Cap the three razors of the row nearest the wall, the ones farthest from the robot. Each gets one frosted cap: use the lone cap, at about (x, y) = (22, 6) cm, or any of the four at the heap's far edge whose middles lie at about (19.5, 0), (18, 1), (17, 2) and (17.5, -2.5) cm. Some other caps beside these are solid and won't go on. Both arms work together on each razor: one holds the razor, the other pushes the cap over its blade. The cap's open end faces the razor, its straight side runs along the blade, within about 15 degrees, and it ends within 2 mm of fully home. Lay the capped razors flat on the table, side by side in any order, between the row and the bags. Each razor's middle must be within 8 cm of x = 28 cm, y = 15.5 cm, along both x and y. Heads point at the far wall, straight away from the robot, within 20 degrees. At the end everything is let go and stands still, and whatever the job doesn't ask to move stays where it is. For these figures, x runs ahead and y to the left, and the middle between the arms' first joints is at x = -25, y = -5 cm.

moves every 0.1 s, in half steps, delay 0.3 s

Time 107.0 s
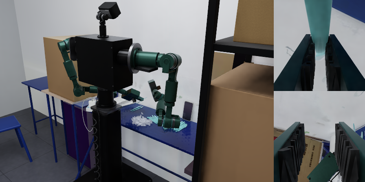C520 R530655704493516598533594487026e537655560 L512700749577551538438548562010e389655694

L509568519522500531491e562480530
L506550509513502517491e537486531
L501530506
L500520500
L500510500
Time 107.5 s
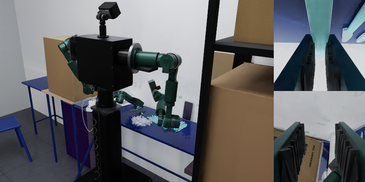C520 R530655704493516598533594487026e537655560 L512720757554564555427502568010e406651698

hold
hold
hold
hold
L500500500500500500514
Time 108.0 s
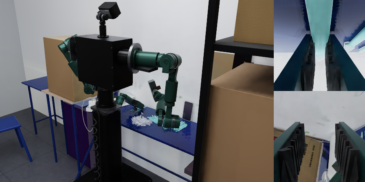C520 R530655704493516598533594487026e537655560 L512724757553564556428501569010e408650700

L500500500500500500509
L500500500
hold
hold
hold
hold
